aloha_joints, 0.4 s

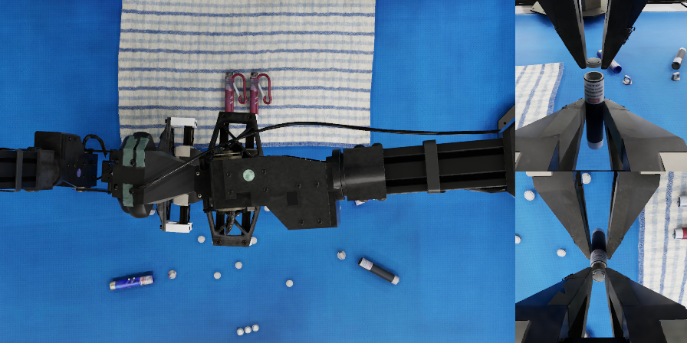R joints 4 26 -12 0 77 7, -31 4 110, 1 -1 -100, 100 -6 1, 7. L joints -4 32 49 0 -81 0, -31 5 68, -7 -100 -1, -100 7 0, 10. Camera -20 -14 860, 0 -1 -100, -2 -100 1
[-0.070, 0.566, 0.860, 0.000, -1.421, -0.008, 0.17, 0.076, 0.447, -0.206, -0.005, 1.337, 0.130, 0.12]

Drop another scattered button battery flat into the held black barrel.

[-0.071, 0.566, 0.860, 0.000, -1.421, -0.008, 0.00, 0.077, 0.453, -0.202, -0.008, 1.334, 0.132, 0.12]
